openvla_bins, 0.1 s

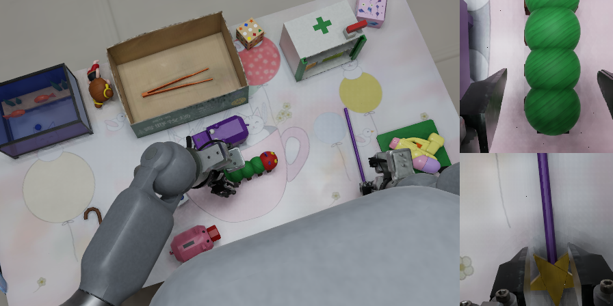R 324 74 1199, -6 -3 100, 98 -19 5, 28. L 6 44 1177, 40 5 92, 36 91 -20, 60. Camera 1221, 0 -22 -97

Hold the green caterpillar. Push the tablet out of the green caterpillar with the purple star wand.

128 128 131 128 128 128 79 129 128 131 128 128 128 178
